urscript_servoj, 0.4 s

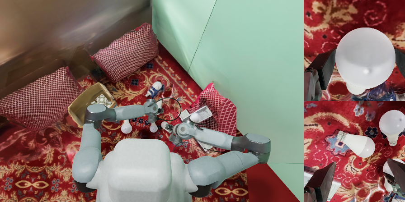R joints -18 30 -67 117 -53 -3 -48, 278 -161 145, 20 19 -96, 28 93 24, 71. L joints 12 -78 71 -68 57 -14 46, 428 -66 40, 19 -18 -97, 9 98 -16, 69. Camera 53 -20 1524, 29 0 -96, 4 -100 1
servoj([-0.3210, 0.5158, -1.1740, 2.0480, -0.9300, -0.0548, -0.8359]) # right
rq_move(76) # right
servoj([0.2103, -1.3625, 1.2399, -1.1845, 0.9897, -0.2410, 0.8064]) # left
rq_move(80) # left

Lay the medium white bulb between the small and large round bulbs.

rq_move(75) # right
servoj([0.1537, -1.3051, 1.2001, -1.3376, 0.9305, -0.2362, 0.9119]) # left
rq_move(109) # left
